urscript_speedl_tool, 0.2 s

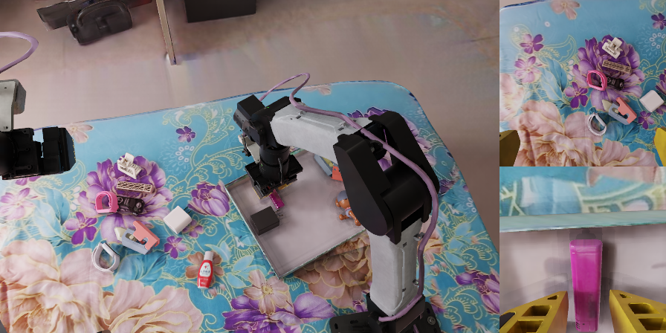R 50 781 410, 2 100 -2, 88 0 48, 29. L -328 495 310, -9 88 47, 99 2 16, 94. Camera 808, 0 86 51, 100 0 0

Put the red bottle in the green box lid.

speedl(in_tool([-0.030, -0.063, -0.116, 0.01, -0.04, 0.15]), a=5) # right
rq_move(180) # right
speedl(in_tool([0.000, 0.000, 0.000, 0.00, 0.00, 0.00]), a=5) # left
rq_move(0) # left
